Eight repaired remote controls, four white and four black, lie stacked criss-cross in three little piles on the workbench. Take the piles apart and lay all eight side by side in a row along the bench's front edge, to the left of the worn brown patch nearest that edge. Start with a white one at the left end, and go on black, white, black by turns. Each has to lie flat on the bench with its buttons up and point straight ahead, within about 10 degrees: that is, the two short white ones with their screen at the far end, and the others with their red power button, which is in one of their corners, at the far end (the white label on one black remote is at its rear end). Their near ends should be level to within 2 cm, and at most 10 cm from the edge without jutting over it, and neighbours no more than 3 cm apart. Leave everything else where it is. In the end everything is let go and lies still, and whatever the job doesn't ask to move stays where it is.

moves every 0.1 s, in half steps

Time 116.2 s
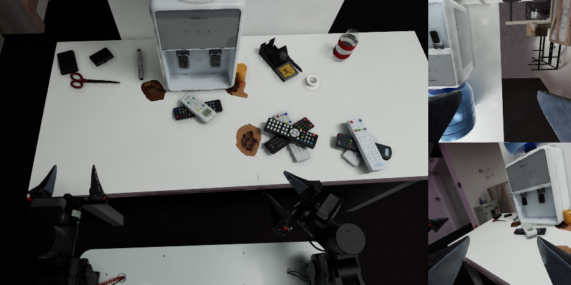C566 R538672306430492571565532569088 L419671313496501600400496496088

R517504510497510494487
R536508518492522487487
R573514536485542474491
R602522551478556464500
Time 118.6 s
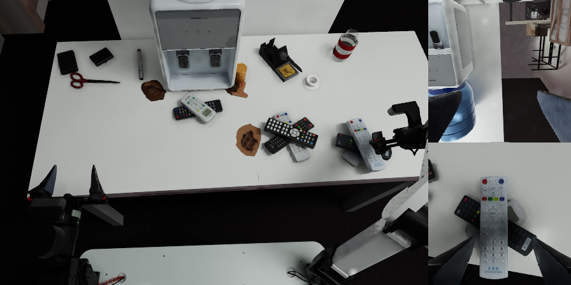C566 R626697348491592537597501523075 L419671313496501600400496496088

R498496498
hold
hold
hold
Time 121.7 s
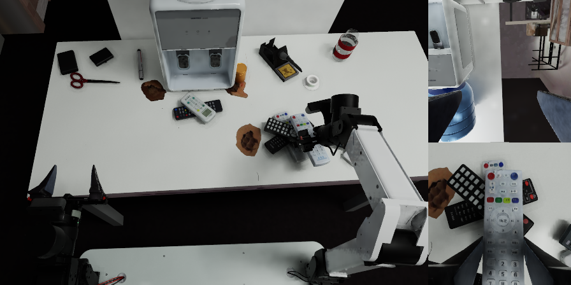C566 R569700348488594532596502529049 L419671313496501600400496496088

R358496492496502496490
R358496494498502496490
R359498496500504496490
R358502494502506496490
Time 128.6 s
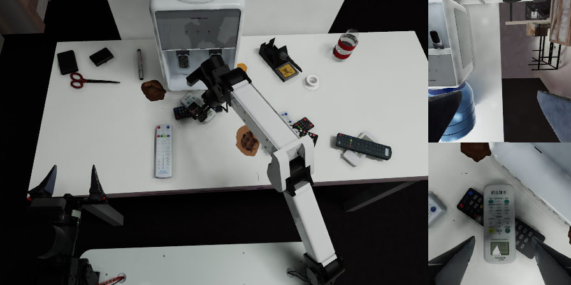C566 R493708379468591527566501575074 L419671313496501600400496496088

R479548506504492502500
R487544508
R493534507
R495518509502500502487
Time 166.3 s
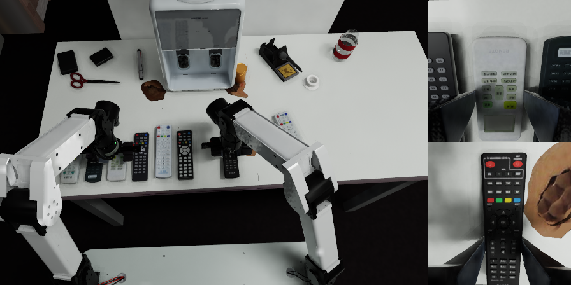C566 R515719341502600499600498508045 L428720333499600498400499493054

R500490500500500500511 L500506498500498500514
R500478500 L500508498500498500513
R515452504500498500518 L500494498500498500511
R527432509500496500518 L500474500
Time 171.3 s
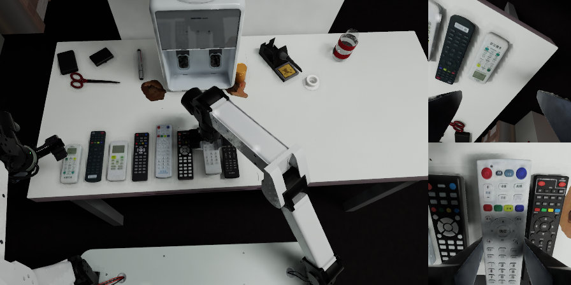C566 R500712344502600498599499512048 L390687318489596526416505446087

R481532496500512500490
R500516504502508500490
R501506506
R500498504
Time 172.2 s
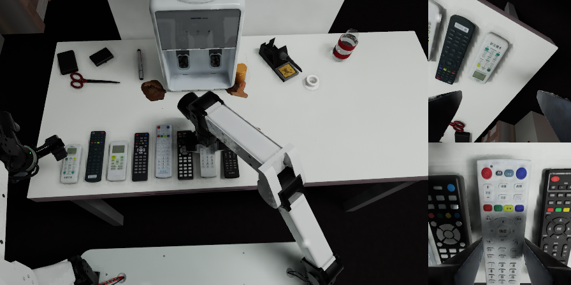C566 R497717343502600497600499507048 L390687318489596526416505446087

R500496502
R500496502
R500496502
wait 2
R500508500
R500518498498500500490
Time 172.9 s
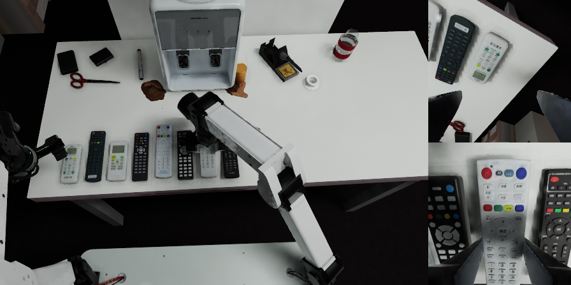C566 R497717343502600497600498507048 L390687318489596526416505446087

R500520498
R500518498
R500516498498500500514
R500512498498500500512
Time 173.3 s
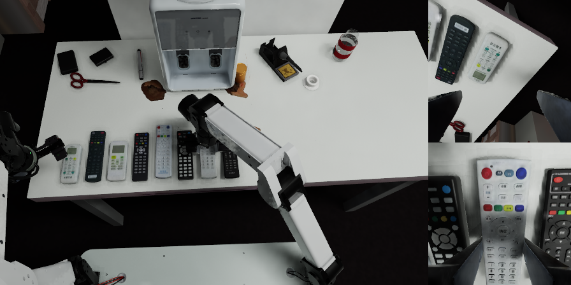C566 R497719343502600497600499507048 L390687318489596526416505446087

R500496498498500500510
R502484498
R511446493498502502529
R523418487498502502529
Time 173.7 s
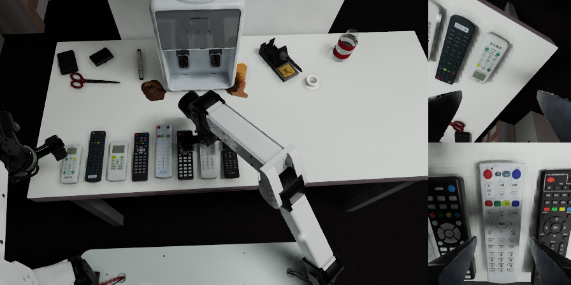C566 R498716343501600498600499507069 L390687318489596526416505446087

R557400473505508507518
R588402460511512511500
R615426452518518514500
R620450456522520518500
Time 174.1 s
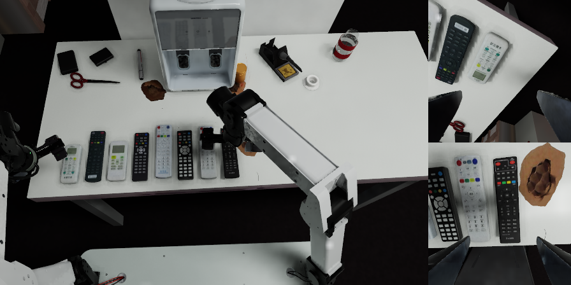C566 R517695335495600506600505498087 L390687318489596526416505446087

R624466456524524517500
R622470458526526517500
R610474461524526513500
R595478467521524512500
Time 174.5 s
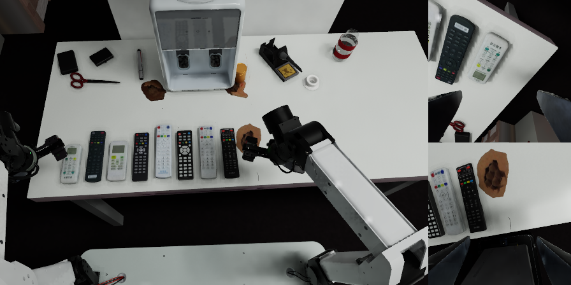C566 R540688326488596524597517482087 L390687318489596526416505446087

R566488478515518506500
R545494487509512505500
R518500496504506502500
R504504500
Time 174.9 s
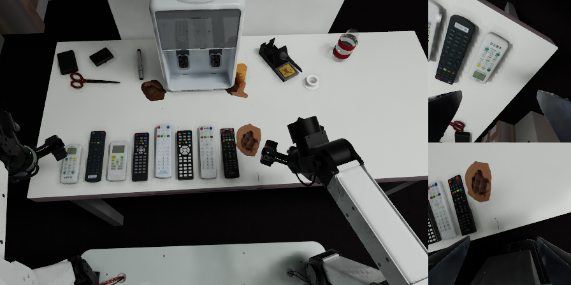C566 R548686323488594530595520475087 L390687318489596526416505446087

R496506502
R498506502
R498506502
R498506502
R498506502
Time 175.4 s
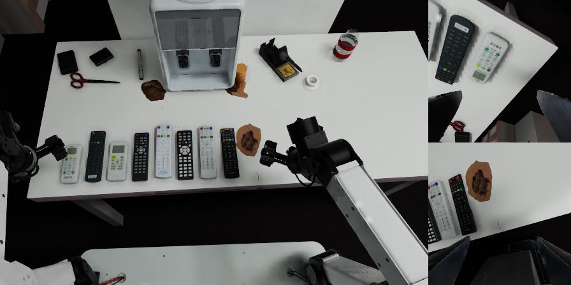C566 R548686323488594531595520476087 L390687318489596526416505446087

R498504502
hold
hold
hold
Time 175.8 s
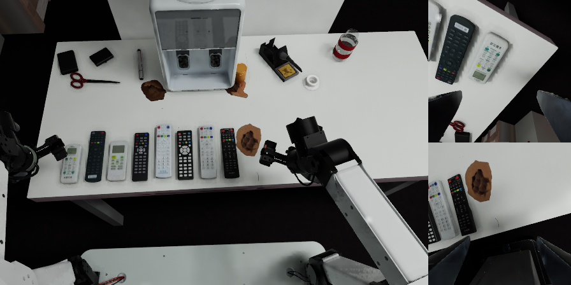C566 R548687323488595530595520475087 L390687318489596526416505446087

hold
hold
hold
hold
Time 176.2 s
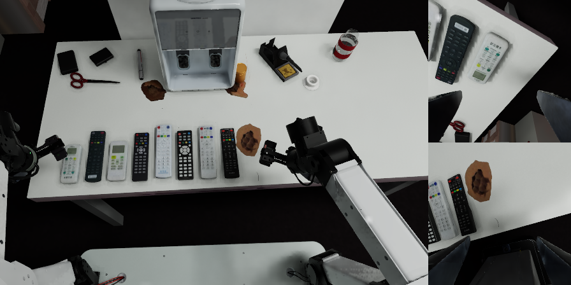C566 R548687323488595530595520475087 L390687318489596526416505446087

hold
hold
hold
hold
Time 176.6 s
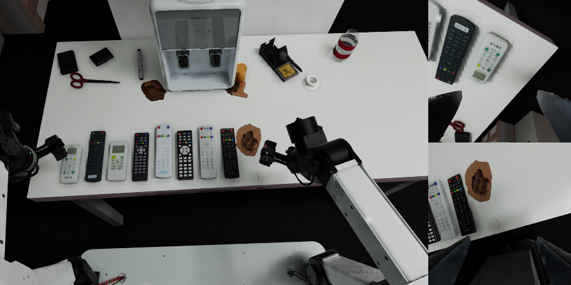C566 R548687323488595530595520475087 L390687318489596526416505446087

hold
hold
hold
hold
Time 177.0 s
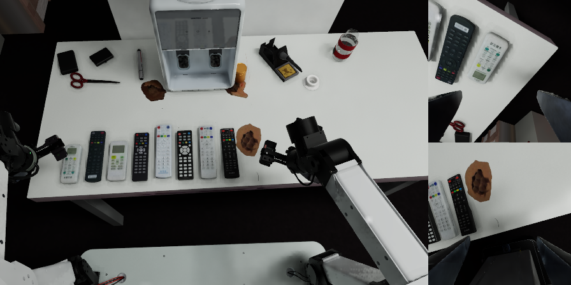C566 R548687323488595530595520475087 L390687318489596526416505446087

done
